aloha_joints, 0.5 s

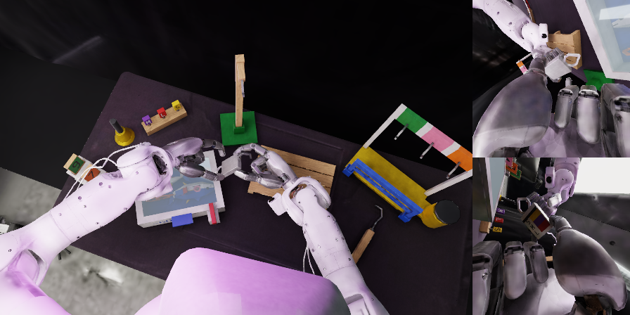R joints 45 -12 37 55 -70 18 26, 463 107 149, -31 94 11, -90 -33 28, 45, tips -55 -67 198, -52 -123 198, -27 -77 97, -7 -80 91, 11 -88 81. L joints 33 -60 47 105 -69 8 -20, 443 155 149, -2 -75 -66, 91 26 -33, 63, tips -57 59 196, -55 132 197, -27 77 97, -6 80 92, 12 87 83. Camera 179 28 1032, 32 10 -94, 28 -96 0
[0.583, -1.044, 0.825, 1.835, -1.198, 0.146, -0.342, 0.65, -0.057, 0.059, 0.196, -0.055, 0.132, 0.197, -0.027, 0.077, 0.097, -0.006, 0.080, 0.092, 0.012, 0.087, 0.083, 0.788, -0.212, 0.649, 0.955, -1.215, 0.320, 0.449, 0.48, -0.055, -0.067, 0.198, -0.052, -0.123, 0.198, -0.027, -0.077, 0.097, -0.007, -0.080, 0.091, 0.011, -0.088, 0.081]

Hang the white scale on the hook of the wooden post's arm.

[0.584, -1.076, 0.843, 1.839, -1.171, 0.163, -0.331, 0.68, -0.057, 0.059, 0.196, -0.055, 0.132, 0.197, -0.027, 0.077, 0.097, -0.006, 0.080, 0.092, 0.012, 0.087, 0.083, 0.788, -0.212, 0.649, 0.955, -1.215, 0.320, 0.449, 0.00, -0.055, -0.067, 0.198, -0.052, -0.123, 0.198, -0.027, -0.077, 0.097, -0.007, -0.080, 0.091, 0.011, -0.088, 0.081]
